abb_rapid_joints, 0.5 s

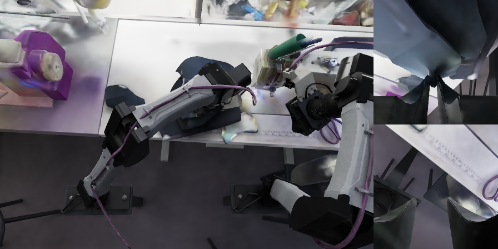R joints -22 72 75 -83 -15 -56, 193 -339 194, 25 19 -95, 58 -82 -1, 41. L joints -56 131 122 -78 -17 24, 289 -36 107, 27 11 -96, -94 -17 -29, 9. Camera -26 -10 818, 33 -1 -94, -1 -100 0
T_ROB_R: MoveAbsJ [-21.7,72.1,74.7,-83.1,-15.2,-55.5], vmax, fine, tool0;
T_ROB_R: g_MoveTo 41.5;
T_ROB_L: MoveAbsJ [-56.1,130.5,122.2,-78.3,-16.5,23.9], vmax, fine, tool0;
T_ROB_L: g_MoveTo 9.2;

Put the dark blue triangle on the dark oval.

T_ROB_R: g_MoveTo 41.9;
T_ROB_L: MoveAbsJ [-57.4,130.7,116.3,-76.5,-15.5,21.1], vmax, fine, tool0;
T_ROB_L: g_MoveTo 28.8;
